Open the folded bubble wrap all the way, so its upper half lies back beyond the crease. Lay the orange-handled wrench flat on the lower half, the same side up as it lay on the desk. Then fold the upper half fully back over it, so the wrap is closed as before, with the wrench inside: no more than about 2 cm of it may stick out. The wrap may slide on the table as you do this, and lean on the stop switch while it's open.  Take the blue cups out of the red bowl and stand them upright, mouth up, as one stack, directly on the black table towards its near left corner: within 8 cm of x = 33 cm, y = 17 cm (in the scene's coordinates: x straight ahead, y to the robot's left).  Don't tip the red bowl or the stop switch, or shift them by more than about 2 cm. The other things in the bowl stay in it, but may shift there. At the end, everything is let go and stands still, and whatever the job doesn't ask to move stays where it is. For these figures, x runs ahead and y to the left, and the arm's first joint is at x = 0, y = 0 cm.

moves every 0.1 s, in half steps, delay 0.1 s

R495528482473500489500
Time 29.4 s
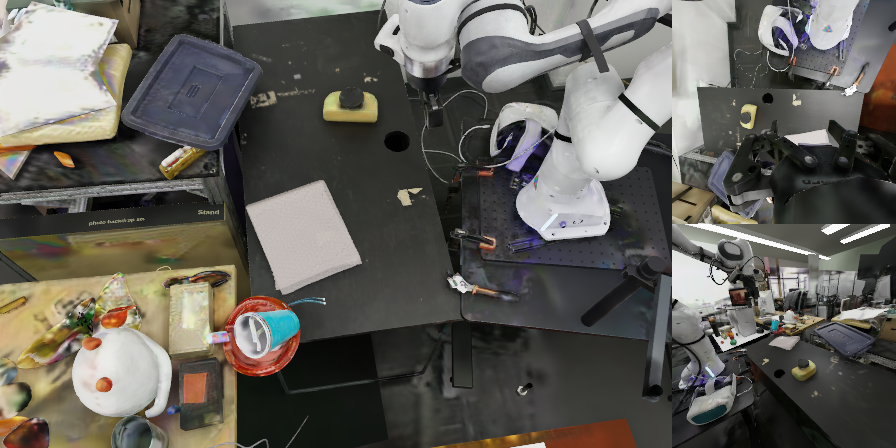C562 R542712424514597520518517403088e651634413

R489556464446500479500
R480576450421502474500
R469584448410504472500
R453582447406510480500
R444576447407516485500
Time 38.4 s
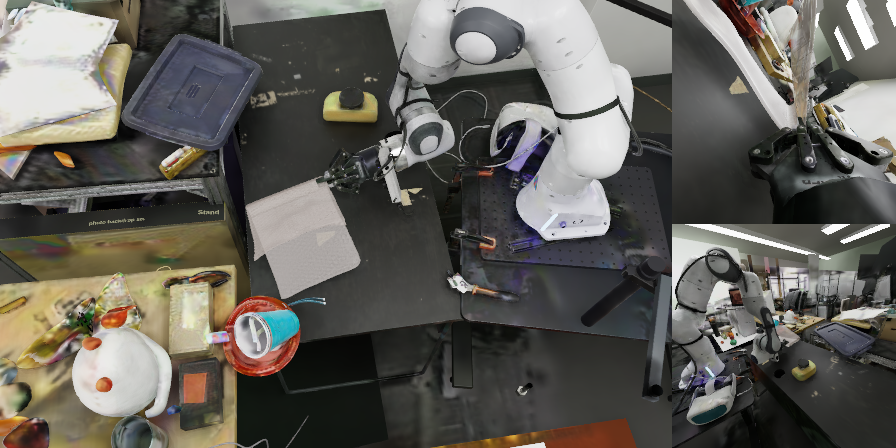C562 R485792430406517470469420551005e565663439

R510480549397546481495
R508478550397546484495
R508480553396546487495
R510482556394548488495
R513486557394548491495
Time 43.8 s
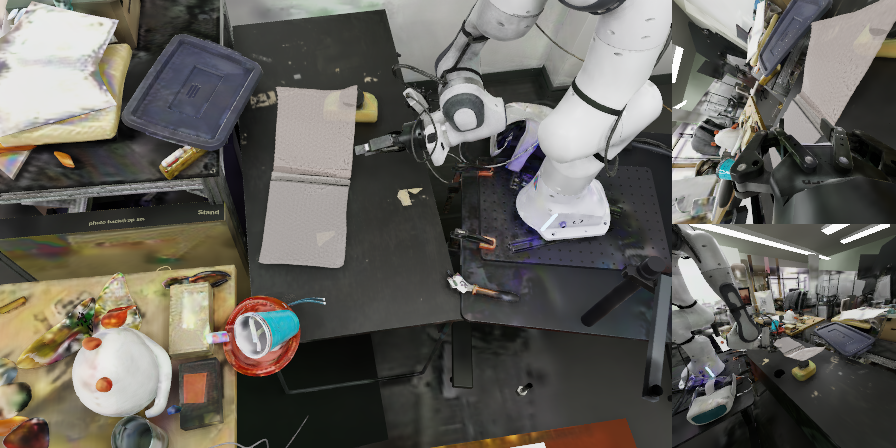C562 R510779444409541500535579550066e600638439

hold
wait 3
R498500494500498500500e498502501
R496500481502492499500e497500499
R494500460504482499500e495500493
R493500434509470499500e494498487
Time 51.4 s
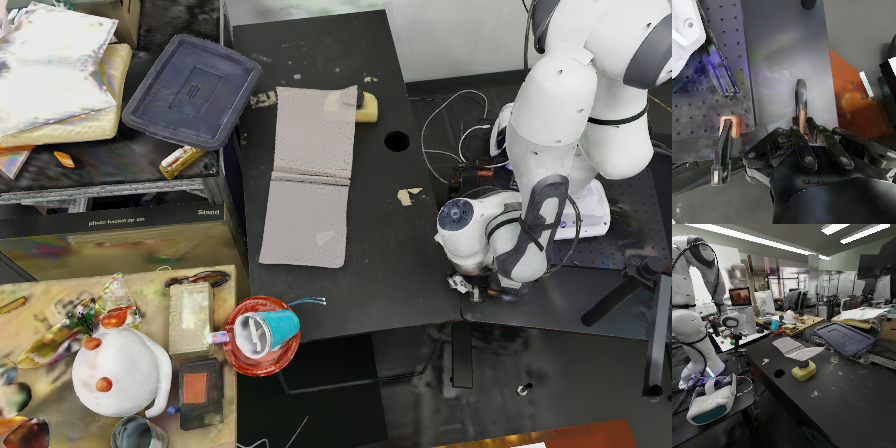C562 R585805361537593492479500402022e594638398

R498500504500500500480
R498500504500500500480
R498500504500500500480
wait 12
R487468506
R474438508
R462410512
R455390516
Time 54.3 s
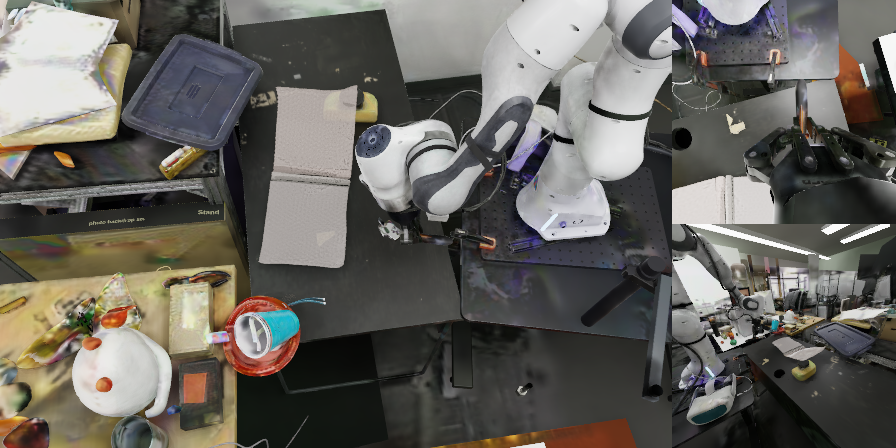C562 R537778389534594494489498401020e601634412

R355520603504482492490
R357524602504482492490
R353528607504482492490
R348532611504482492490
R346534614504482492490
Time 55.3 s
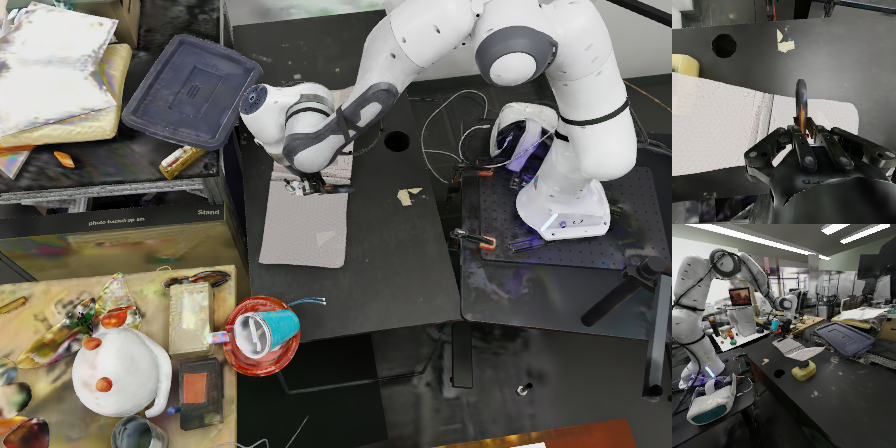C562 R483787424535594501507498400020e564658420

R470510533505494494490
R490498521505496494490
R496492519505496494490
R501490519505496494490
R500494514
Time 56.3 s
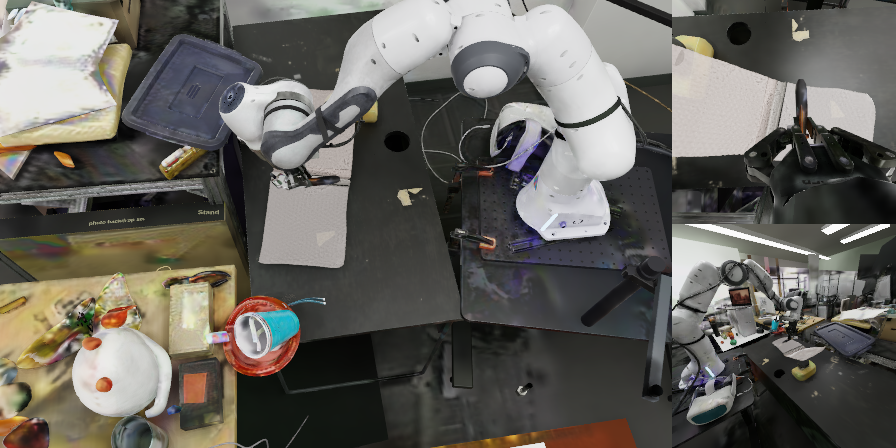C562 R480788428538592504510500400020e558666422

hold
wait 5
R499538496
R496578491501502502490
R496604491
R493614493
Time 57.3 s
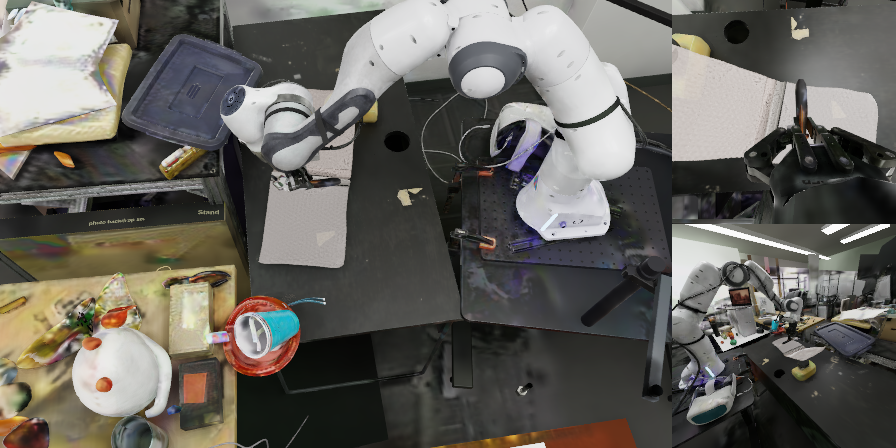C562 R480794428539592503509500400020e557669422

R491592497
R487566499
R483534500
R484516501
R484508501
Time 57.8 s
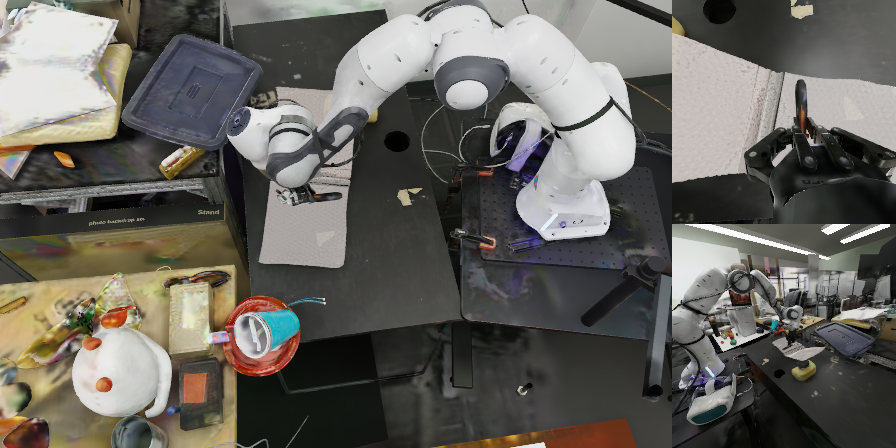C562 R481806427539592503508499400020e553675423

R488508501
R490510500502500503520
R493510500502500503520
R493510500502500503520
R496508501501500502511
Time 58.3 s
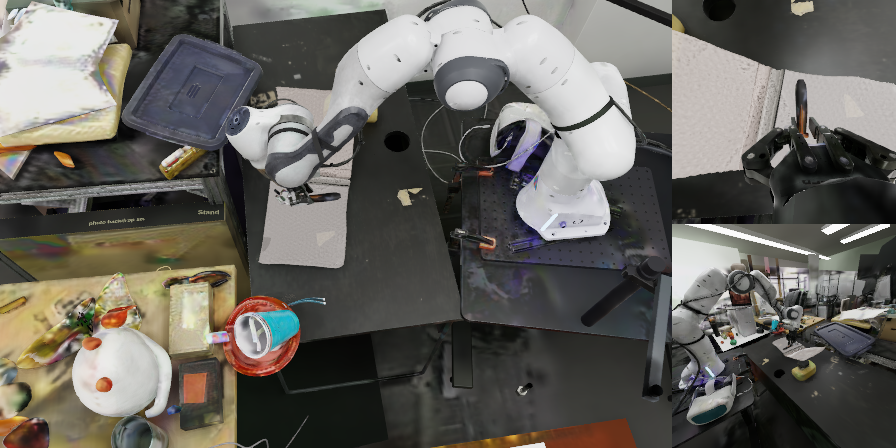C562 R479806427538592503508500400038e553675423

R498508501
R499506503
R499504503
hold
hold
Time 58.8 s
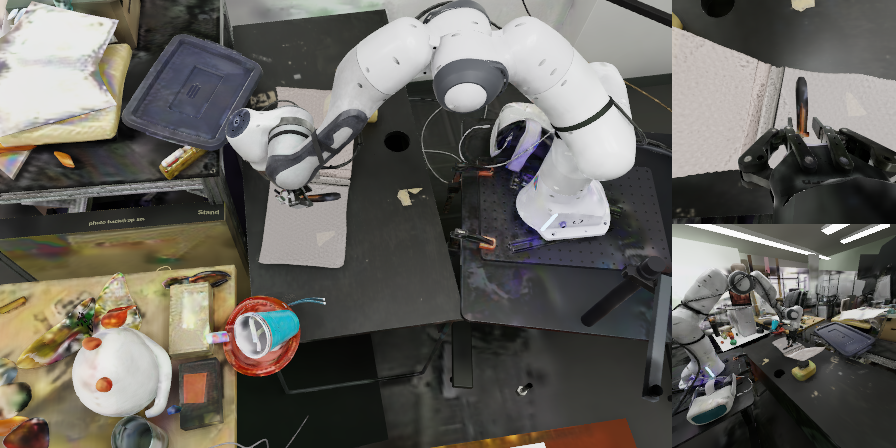C562 R479807427538592503508500400040e553676422

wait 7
R496458501
R491418501
R491388516498502504500
R497370531493504507500
R514378576483512524500
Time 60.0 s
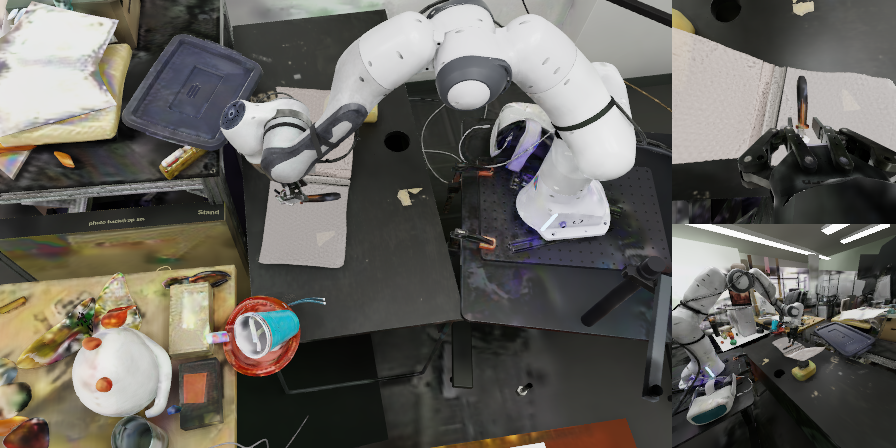C562 R475797429535594504507502400040e556671424

R531394615472518537500
R549414651465522548518
R562422666462522553518
R565434657464522557530
R560442639465522558520
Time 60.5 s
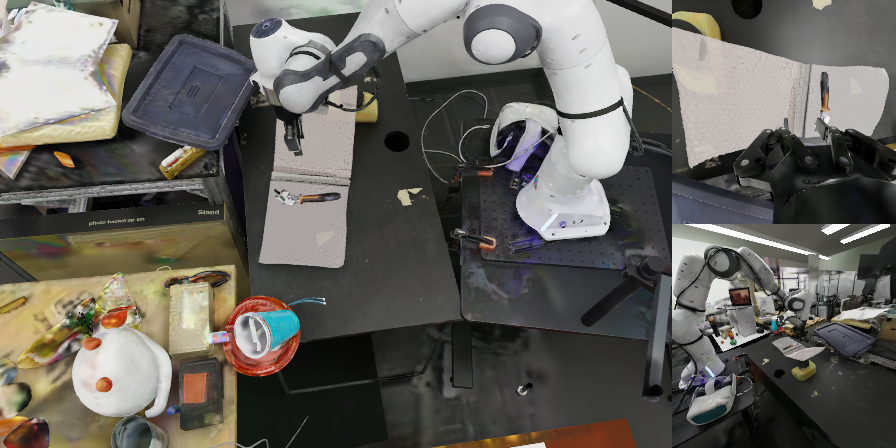C562 R475781459506598483494483402061e569657436

R556462637465522561526
R550478643466522563516
R546502653465524566515
R541518657466526567506
R524518605477516548500
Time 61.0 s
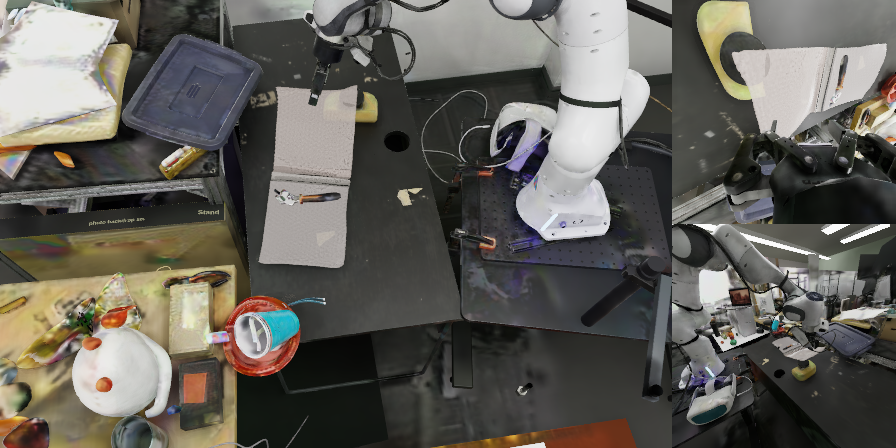C562 R484777490463585463489457411088e583653452

R507514551489508530500
R484502501496500515500
R470488477497496509500
R472484481498496508500
R482486491500498507500
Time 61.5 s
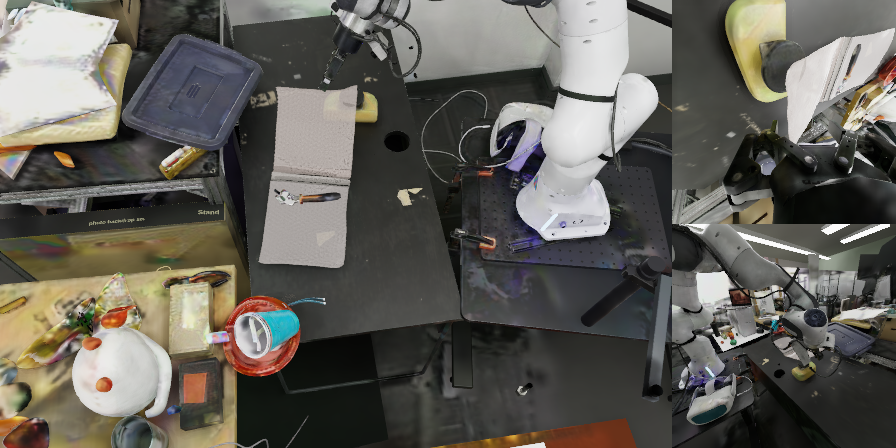C562 R485780497453579460491451413088e587656460

R492492498
R501498502
R505500504
R505500504
R506500501
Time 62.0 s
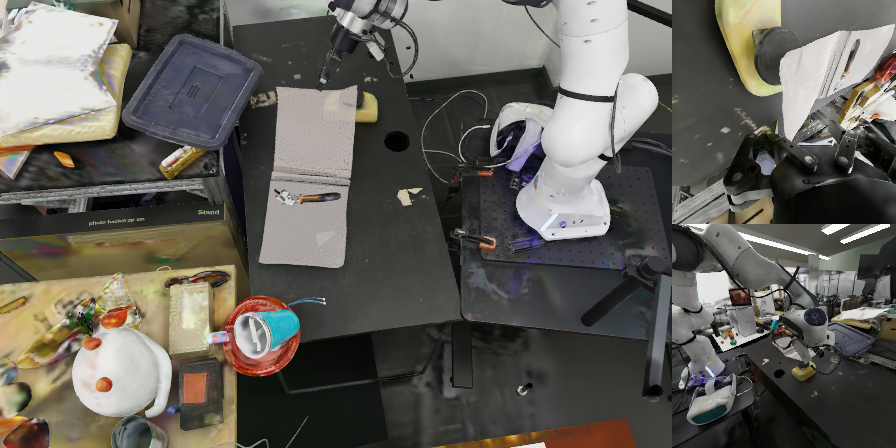C562 R484779497451578460492451413088e587656460

R503502498
R502502496
R502502496
R503502498
R503502498
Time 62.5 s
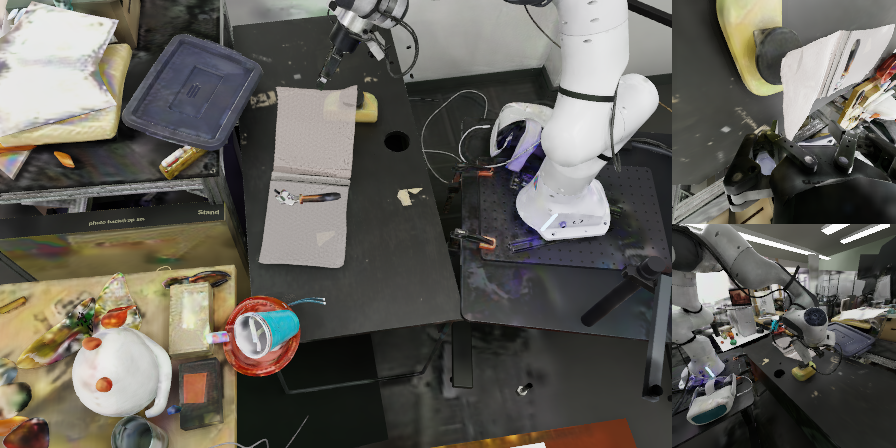C562 R484779497451578460492451413088e587656461

R503502498
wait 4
R491514494
R484532487
R476548483
R471560479
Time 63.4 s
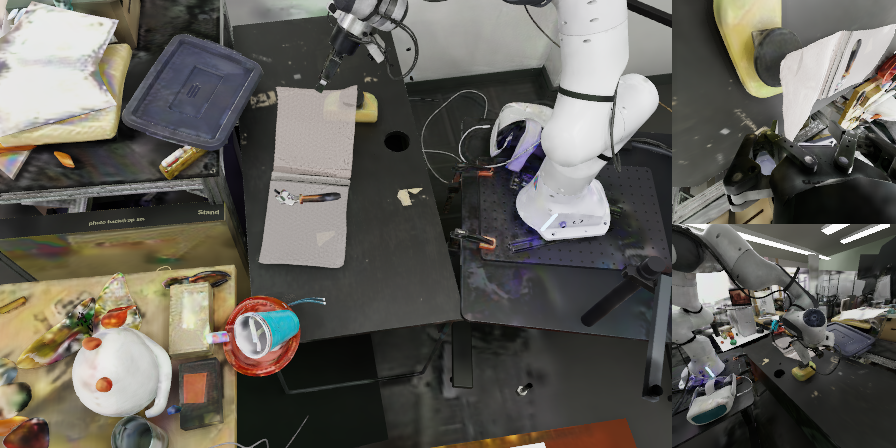C562 R483782495451578461492451413088e586657461

R466566480
R461566483
R464546493
R470526502
R474496494
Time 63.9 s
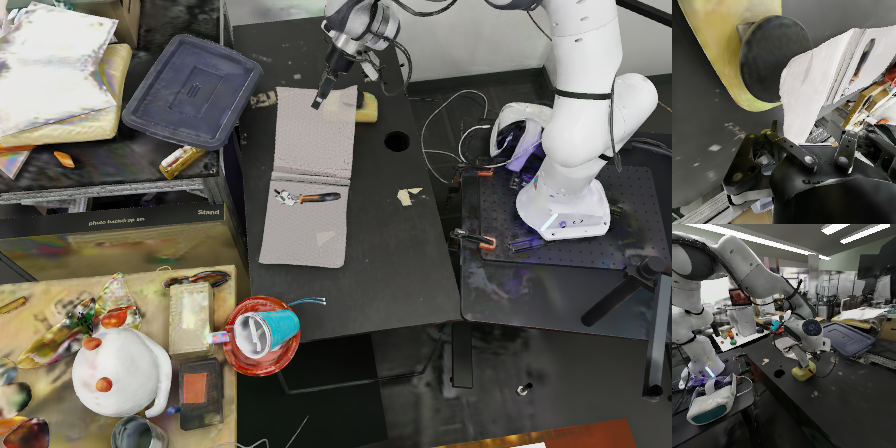C562 R481792490452578460492451413088e583662463

R477474482
R478456469
R484444460
R495424450504498495500
R504408443508498490500
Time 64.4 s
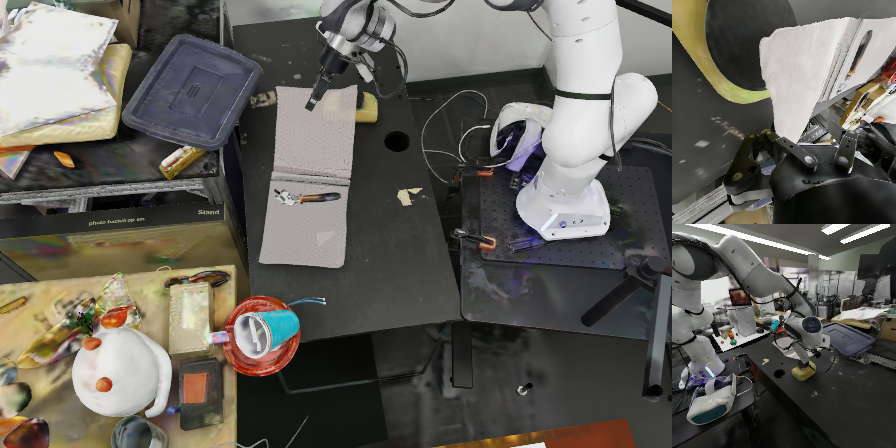C562 R476786486451577460494451413088e583659459

R513392430515496483486
R521384417520494476486
R525390402530492469472
R527398396538494467483
R527416384545496466471
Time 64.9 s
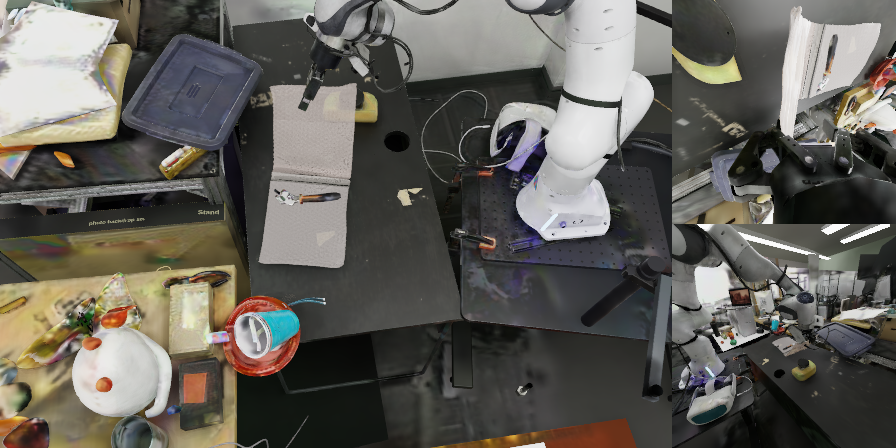C562 R475768471461586467494462408063e587647445

R526430380548498467482
R522450378553502475483
R518466378559504483493
R523484379562506491492
R529496380563506493500
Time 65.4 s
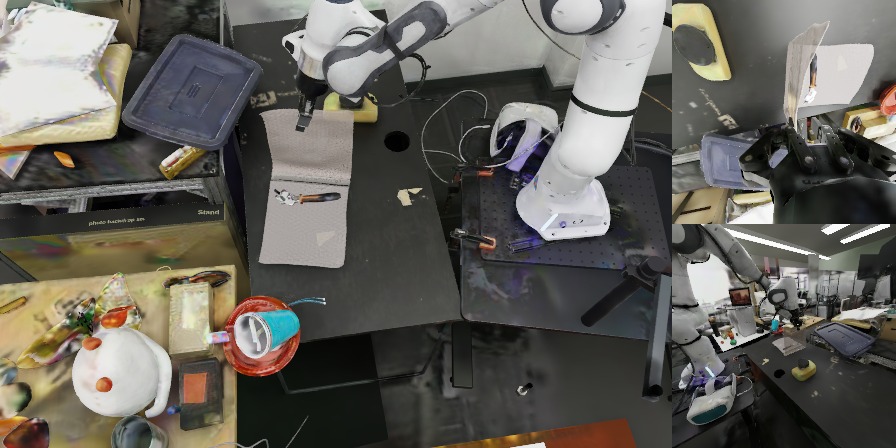C562 R476759445476597498494496400036e591639427

R533508390562506501500
R525506431545504505500
R525514434545504512500
R523524435549502517500
R525538420554500521500
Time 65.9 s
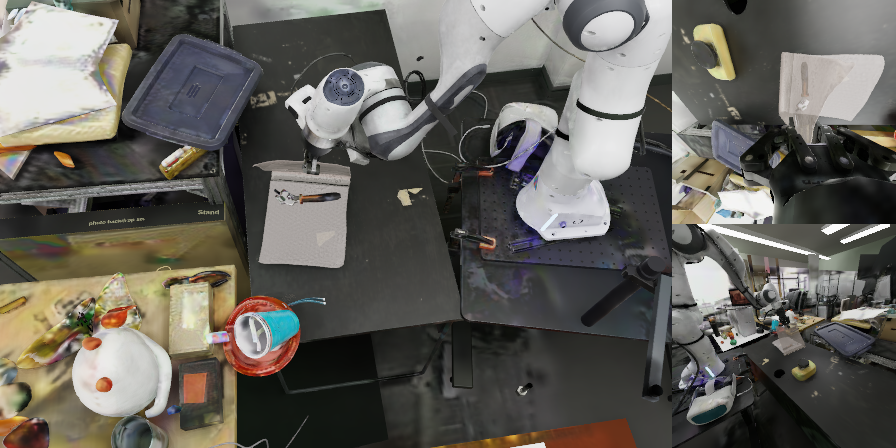C562 R480763424474592528495528404035e592638417

R523554406555496523514
R514566408553494524514
R504574424549494525525
R494578439544494525516
R482574454536494524525
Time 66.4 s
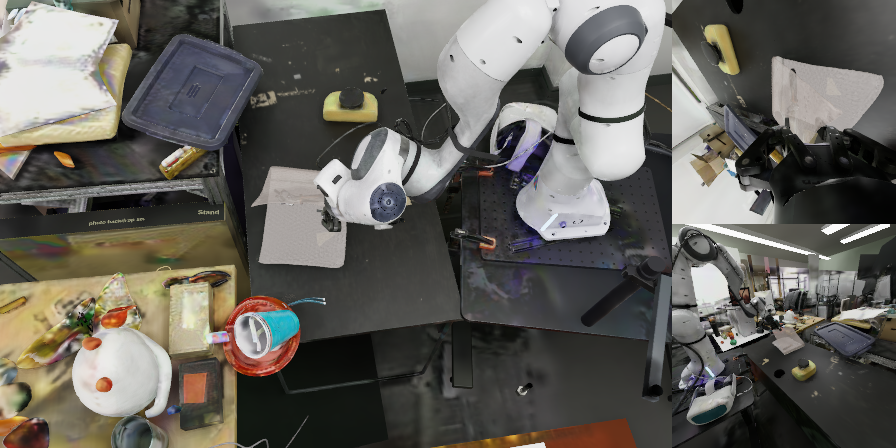C562 R489777404462577552497555417058e586641408

R473570461530492523515
R464566466525494522512
R462566466523496518500
R464554459519498516505
R463544450515500514500
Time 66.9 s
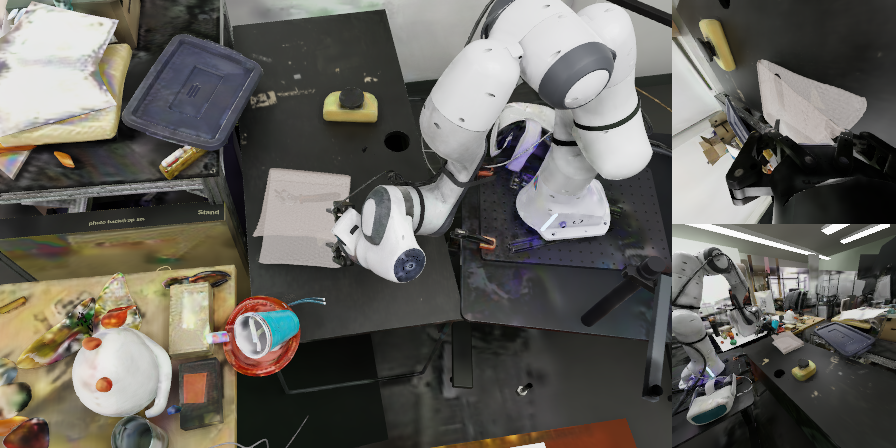C562 R492792396456567560498566425079e575650399

R465524439512500514500
R468508432509500513500
R470496453506502513500
R471490476505504511500
R473488497505506511500
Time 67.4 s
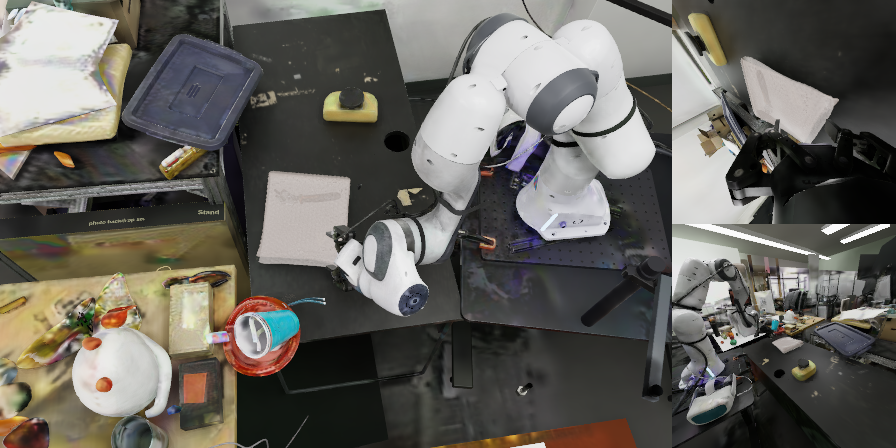C562 R491796385453564560499568427079e570656393

R473488507504506509500
R476490507504506509500
R476490507504506509500
R479494505503506508500
R487496502503504505500
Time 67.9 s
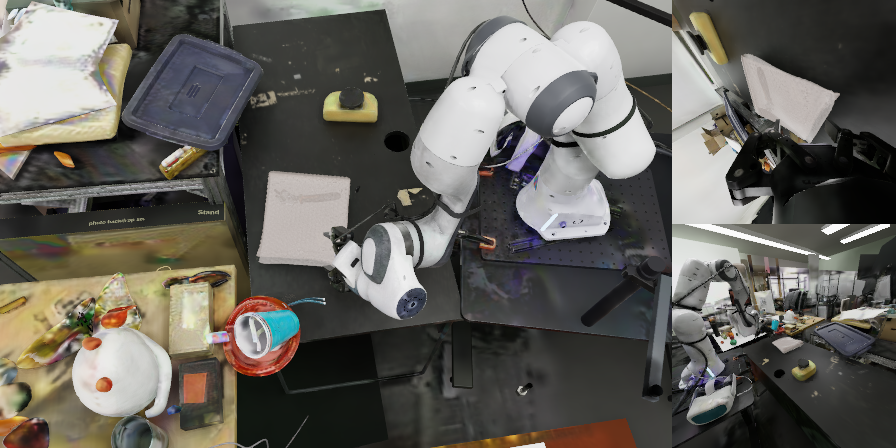C562 R489795386453562562495569427079e570657392

R493500500
hold
hold
hold
hold
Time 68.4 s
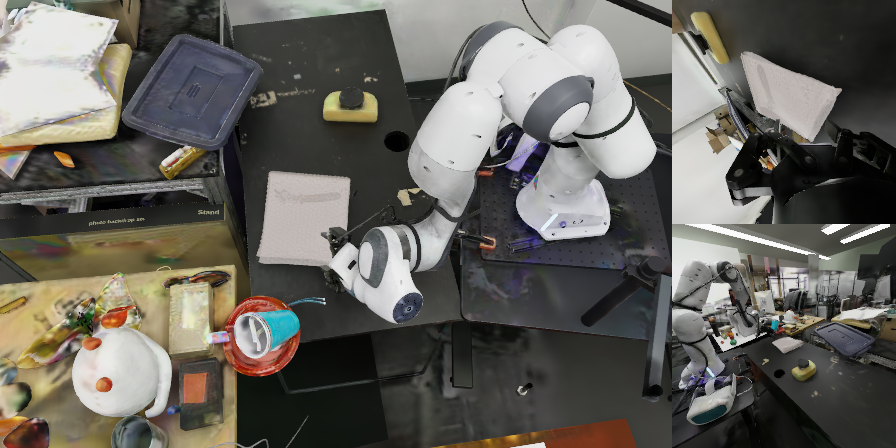C562 R488795385452561563493569428079e569657392

hold
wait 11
R503462498493494497500
R508428494488488494500
R512398489483482490508
R516382491481478486508
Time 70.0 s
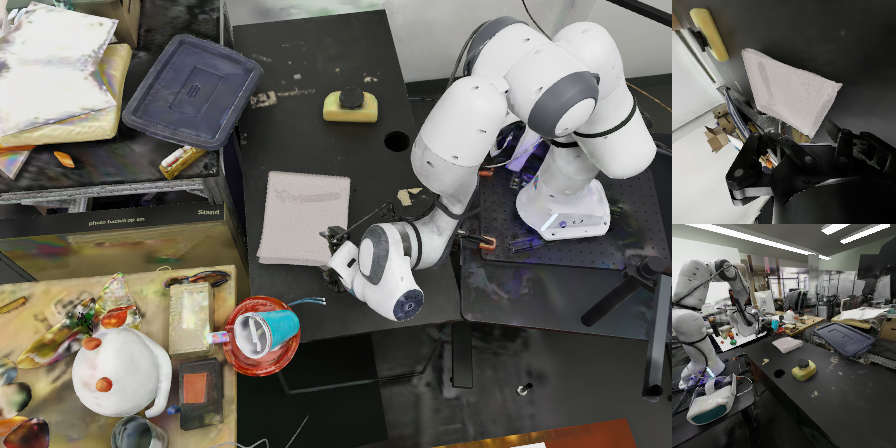C562 R487791384451563561495568426081e572655393

R513376474472470481506
R510378454464460476500
R499384432456452472500
R490390419455448470500
R478410408456448472500
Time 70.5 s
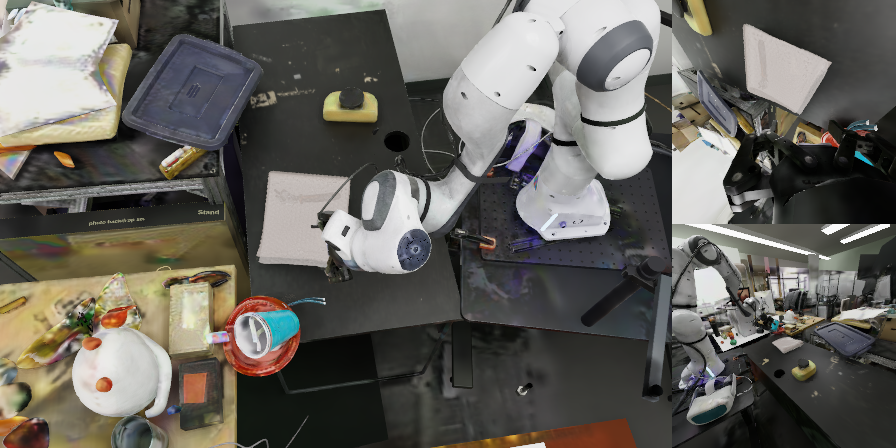C562 R484767372452582530523545414088e588641403

R465430397456448475500
R450464386458448475500
R430488375458450475500
R412508366458450478500
R396524358455450478500
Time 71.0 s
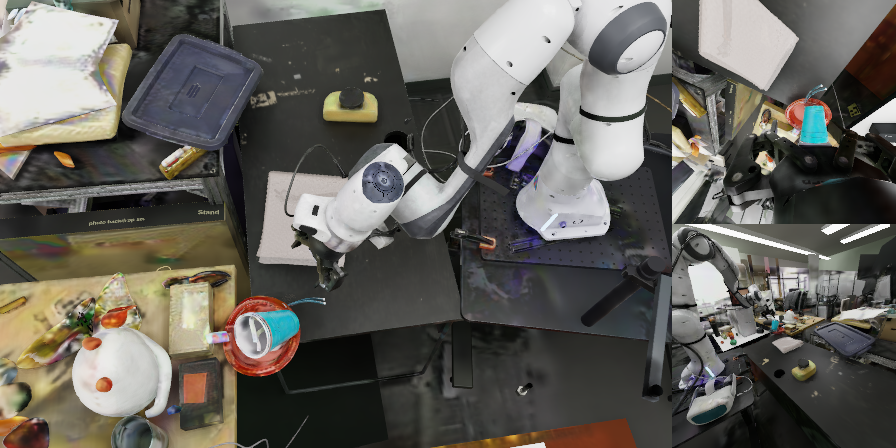C562 R478756352464593493554515418088e588640408

R413528395467464484500
R434528436479480490500
R458520471488490494500
R477510484493494497500
R484502491
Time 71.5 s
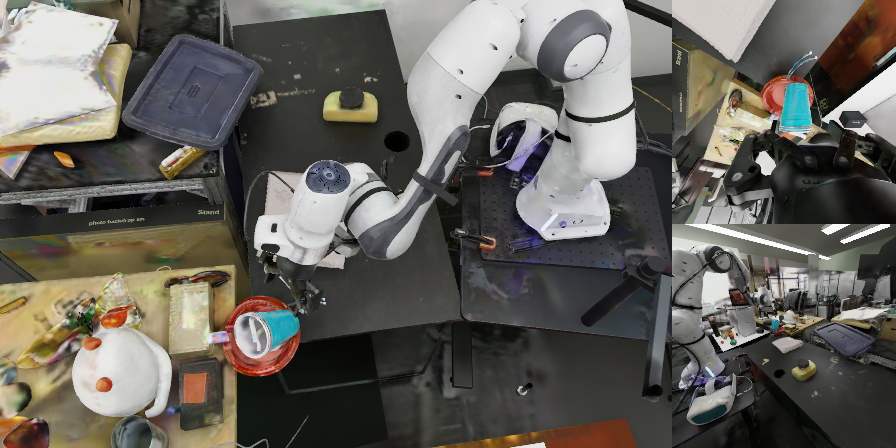C562 R469760339472593476566501425088e575648410

R489498495
R490500500
R494504502
R497506502
R500504500
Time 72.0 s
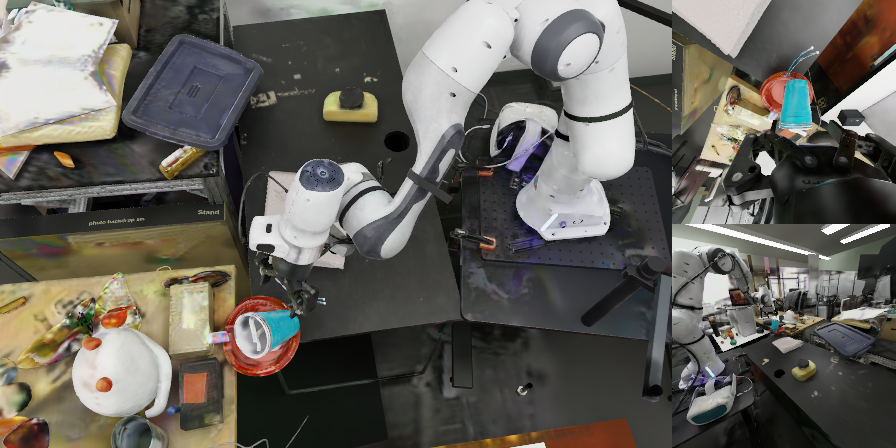C562 R467759339473593475567500426088e574649411

hold
hold
hold
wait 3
R497528495503508498500
R492558489505516494500
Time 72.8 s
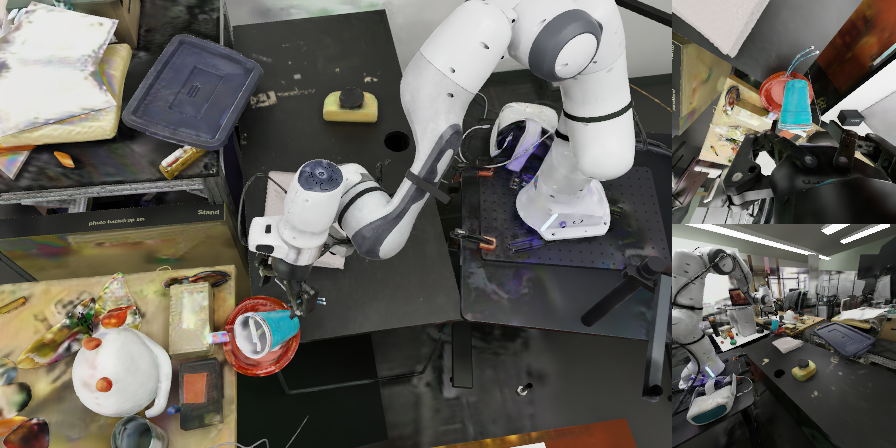C562 R467760338473593474567499426088e572650411

R487580482505516494500
R480590478505512497500
R472590478504508499500
R465586481502506503500
R460580481502504506500
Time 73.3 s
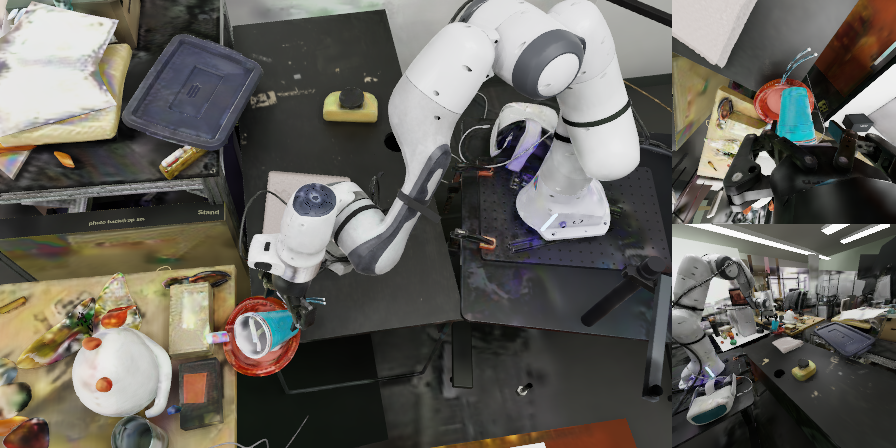C562 R467774335477595478563497422088e567656407

R459578480502504506500
R465564481502504506500
R470550482502504506500
R476532487502502506500
R480516492502502506500
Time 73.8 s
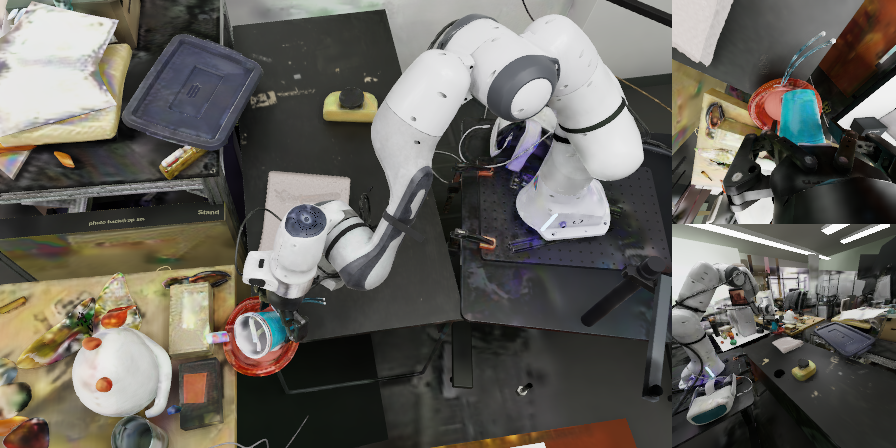C562 R463785333477595478562497422088e561663404

R485508496503502508500
R487504499503502508500
R490506500503502508500
R492506498502502506500
R494506499
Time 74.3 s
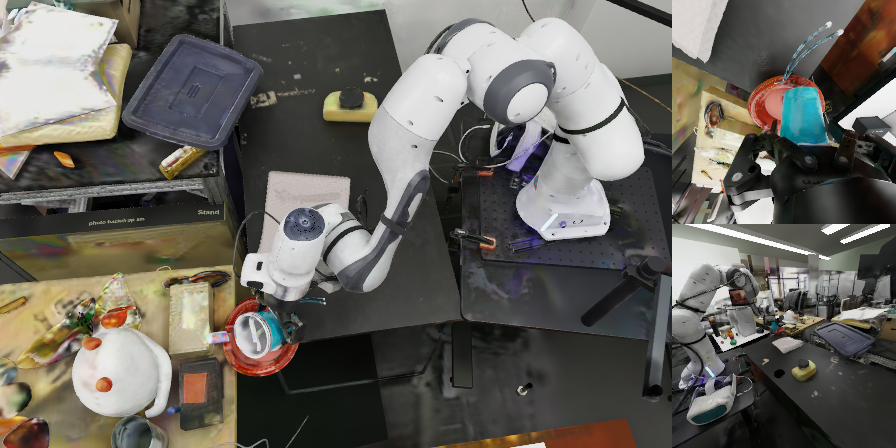C562 R462785333475594478562498421088e560665403

R496506498
R497504499501500502460
R497502499501500502460
R500500500500500500460
R500498500500500500460
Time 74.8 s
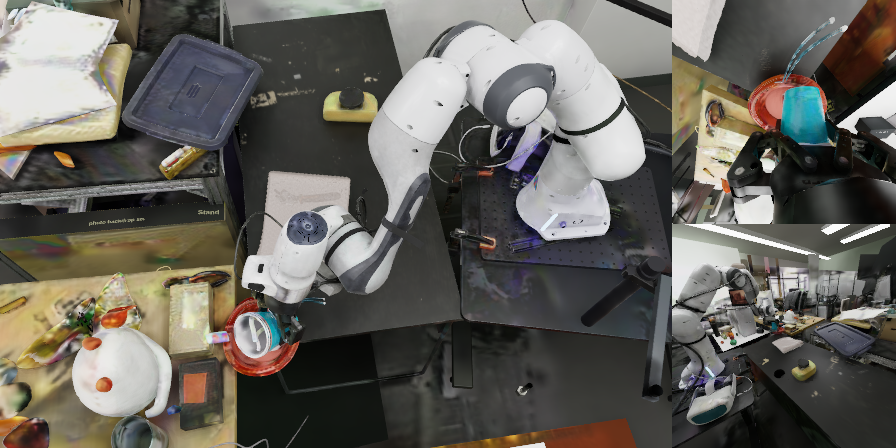C562 R461786332473594479562500421076e560665402

R500498500500500500460
R500498500500500500460
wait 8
R501474502
R501448502
R503426501
R509410503
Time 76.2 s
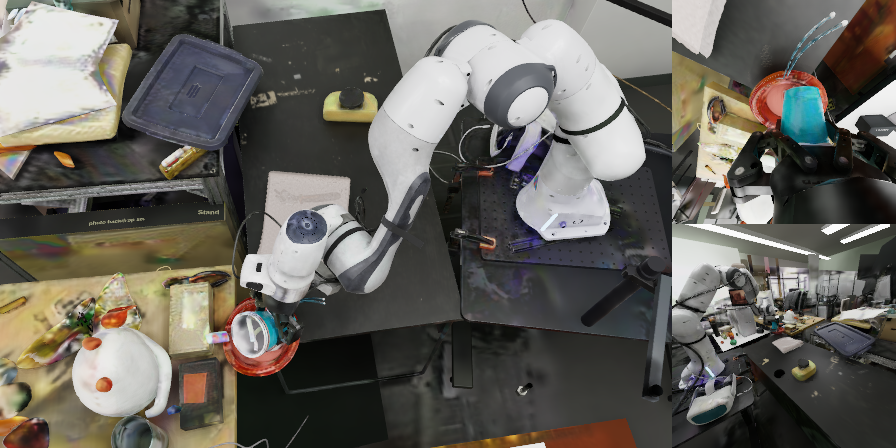C562 R459782332472593479562501421075e561663403

R525408512499494496490
R538410520499490496490
R573424542496466498490
R608436561494446499490
R637462582488430504490
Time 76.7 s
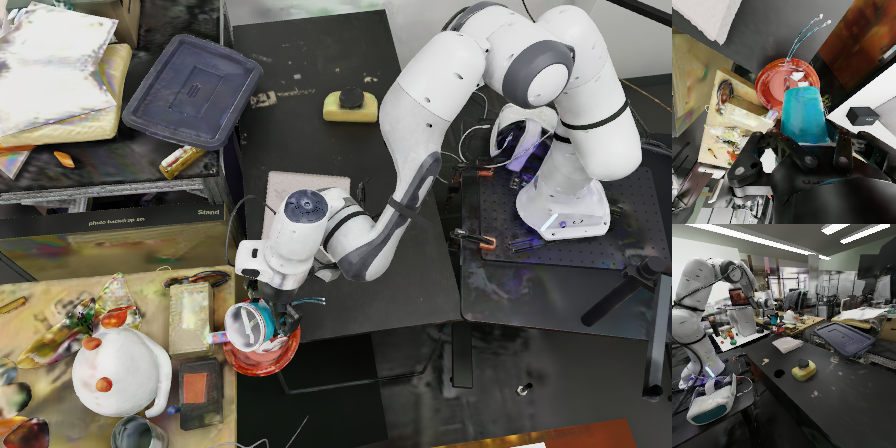C562 R463767333473592473570499429075e567656411

R654484595481424508490
R659510599476424512490
R626516576481444511490
R624524567476444512490
R629528556470438513490
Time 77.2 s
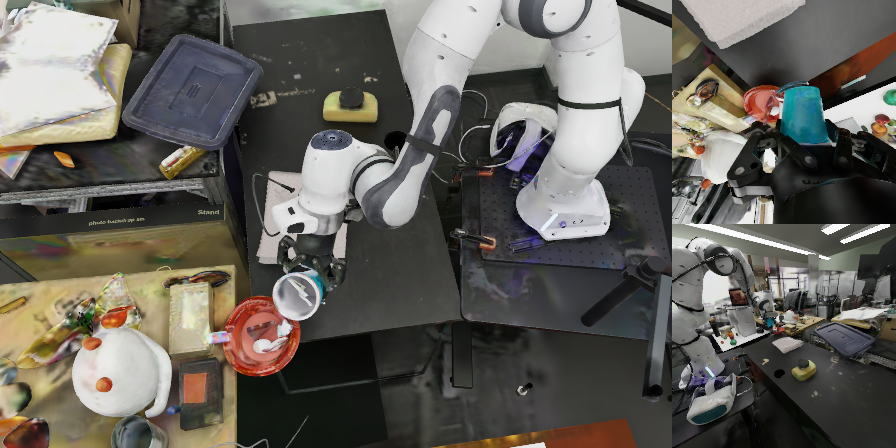C562 R485767349486588454593496463075e576652436

R639530557463428513490
R637530561455436512490
R630528558448446509490
R622524549444460507490
R619520542440468505490
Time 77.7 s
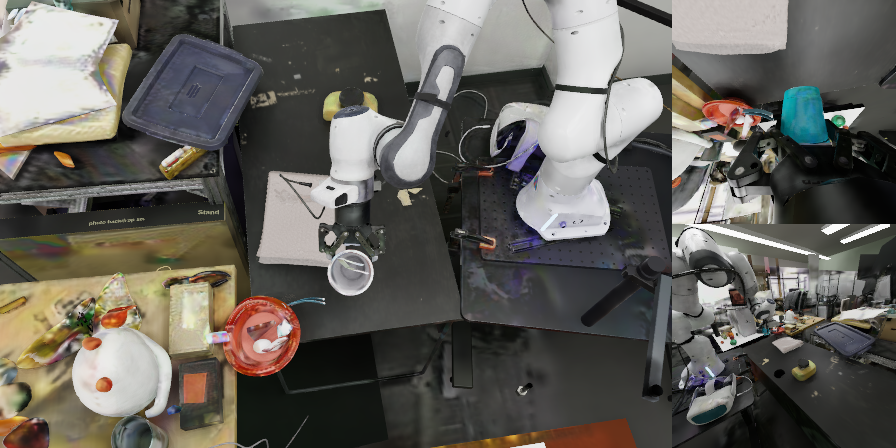C562 R510778364504576436600494499075e585664464

R615518539440474505490
R613522541440476505490
R611524544440478505490
R608524544442478504490
R588524536447482505490
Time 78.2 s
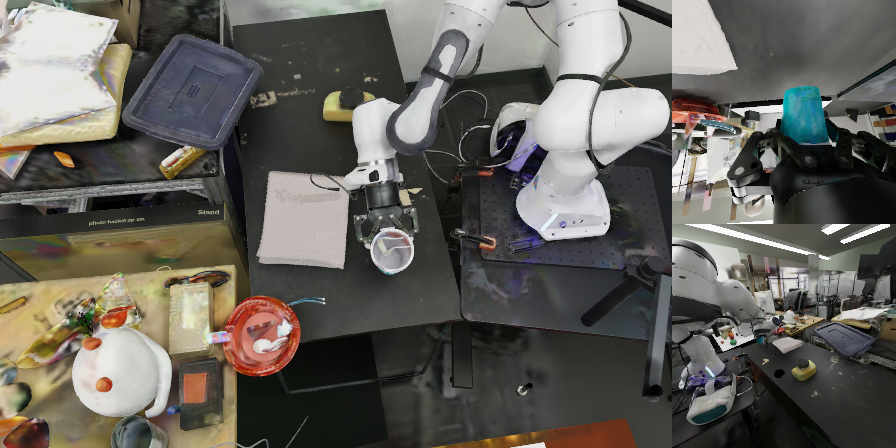C562 R533787375517552416599493515075e599685487

R568524528456486506490
R535524515470490509490
R513522505481492508490
R500522500490494510490
R496522498494494509490
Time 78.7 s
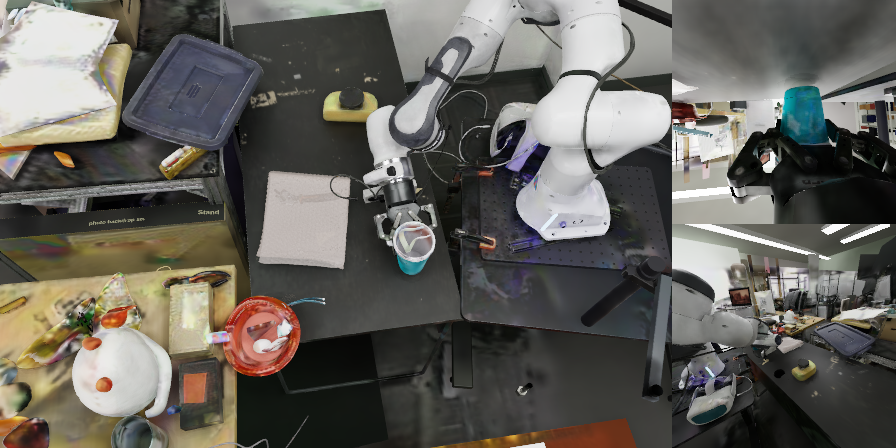C562 R542794379520537409598495520075e608699494

R496522498496494508490
R496520498496494508490
R496512498496496508490
R497508502497496509490
R496508505498496508490
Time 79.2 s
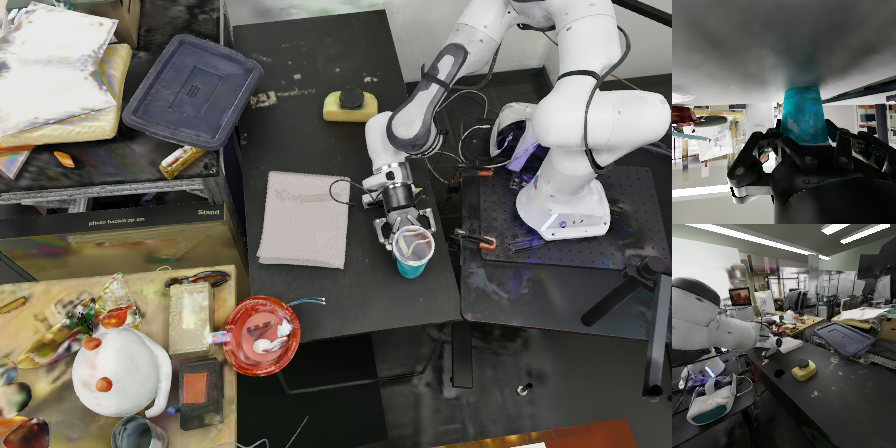C562 R542797378521536409598495521075e606702494

R496508505498496508490
R496508505498496508490
R496508505498496508490
R496508505498496508514
R496508505498496508513
R496508505498496508513
R496504505498496508506
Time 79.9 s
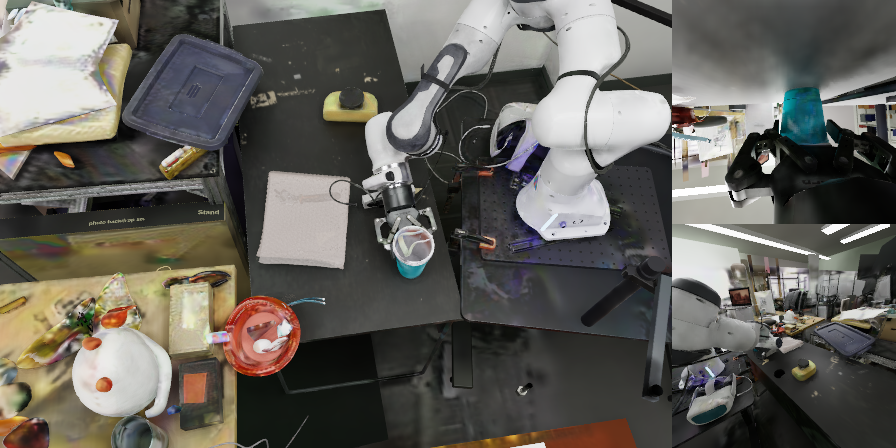C562 R542798379521536409598496521088e606703494

R498498501497496507500
R499494498499498506500
R502494499
R502494499
R502492499
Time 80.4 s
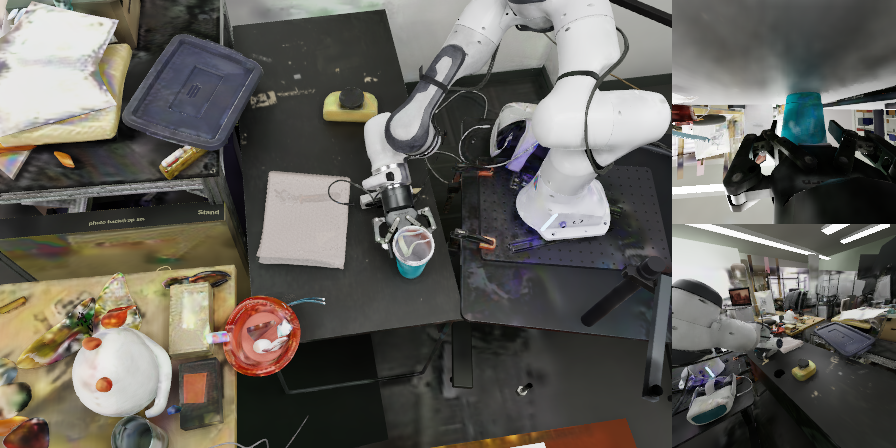C562 R542799379521536409597499522088e605703494

R502492499
R502492499
R502494499
R503494501
R503496501
R503496501
R501496502
R502498503
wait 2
R496488522
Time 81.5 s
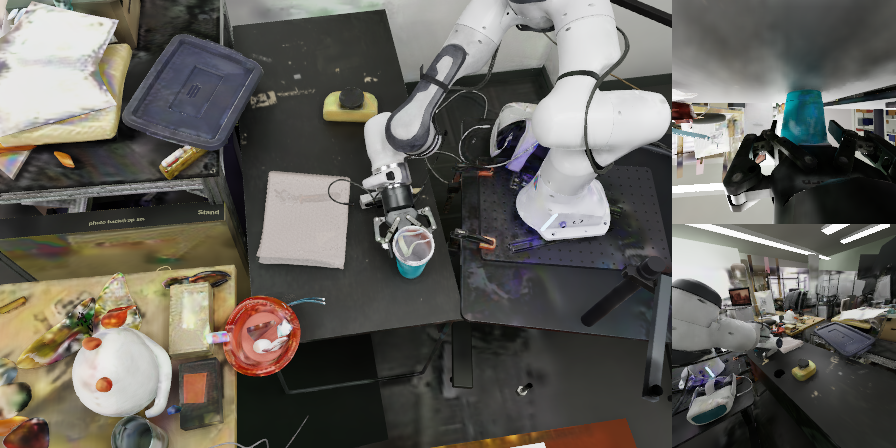C562 R542798379521536409597500522088e607703494

R491478543
R486470561
R483468573
R479458583
R478446584
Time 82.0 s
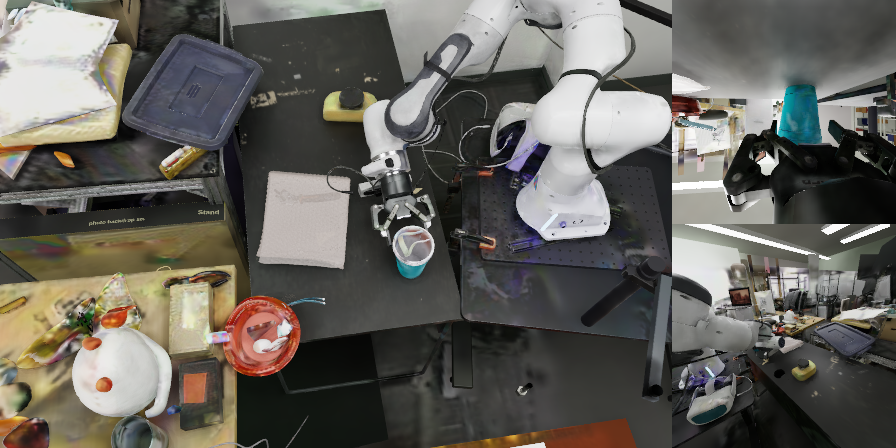C562 R540793388521536409597501523088e612699494

R473434584
R473426584
R478446559
R485470535
R489488512
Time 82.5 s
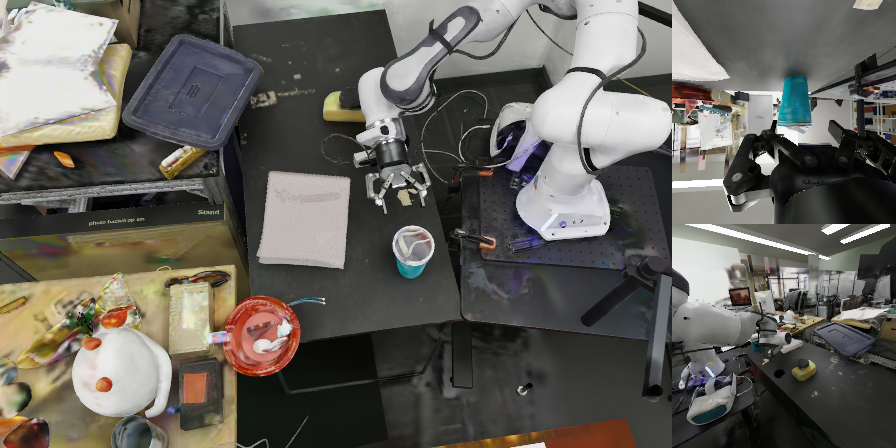C562 R538782402521537410597500523088e619693494

R491494501
R489494498
R487494499
R488498501
R491502501
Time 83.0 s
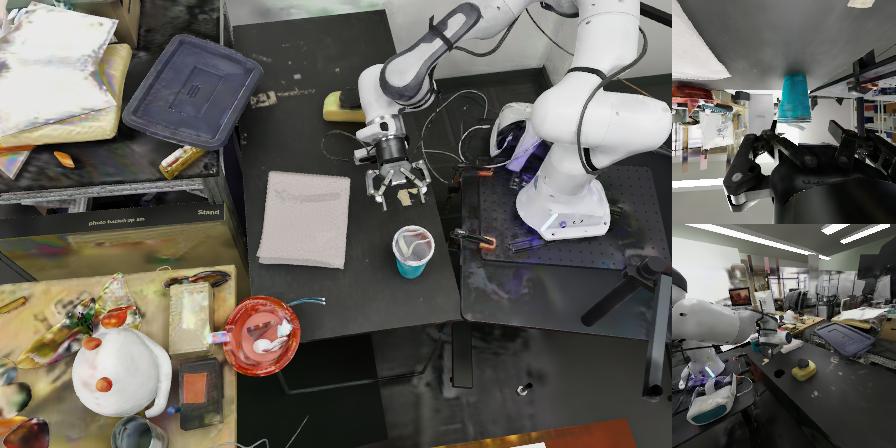C562 R537781402521536409598499522088e619692494

R495504503
R499504503
R502504503
R502504503
R504504502
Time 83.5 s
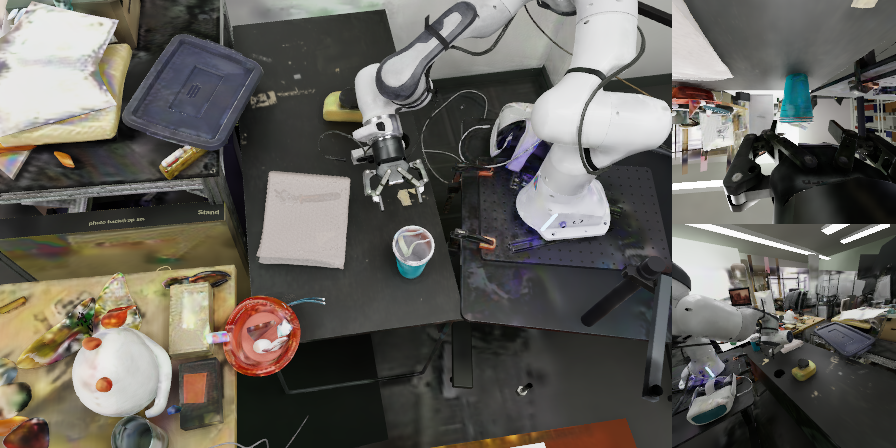C562 R536781402521537409597498522088e617691493

hold
hold
hold
hold
hold
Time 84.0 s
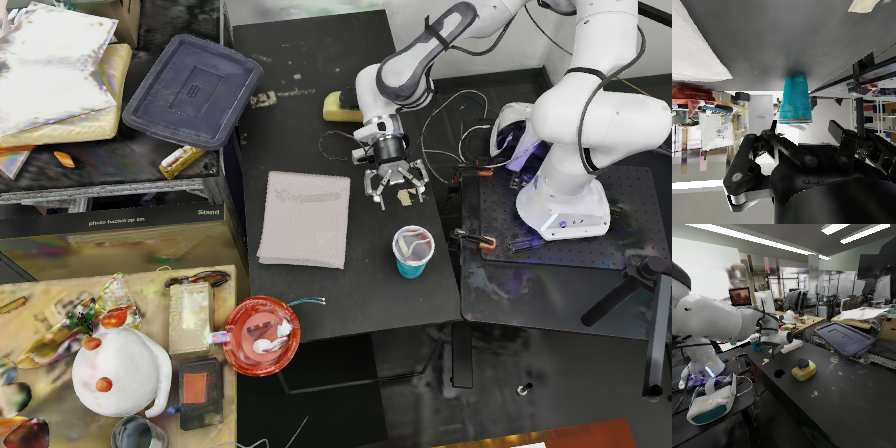C562 R536782402521537409597499523088e617691493

hold
hold
hold
hold
hold
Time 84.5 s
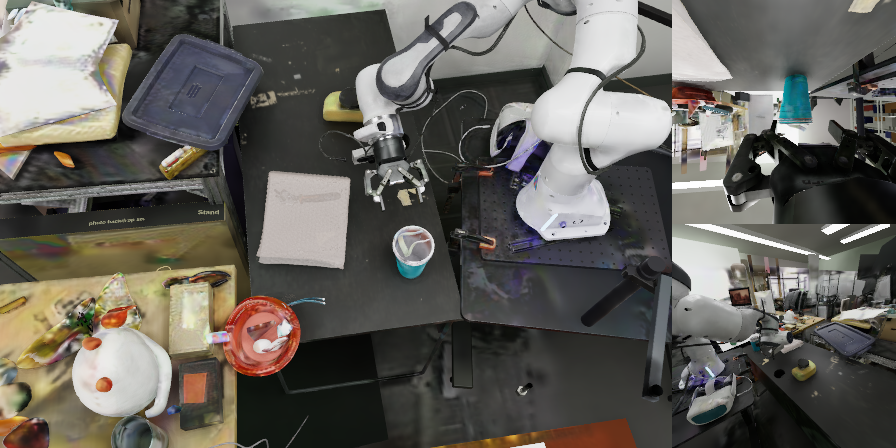C562 R536782402521536409597499523088e617691493

hold
hold
hold
hold
hold
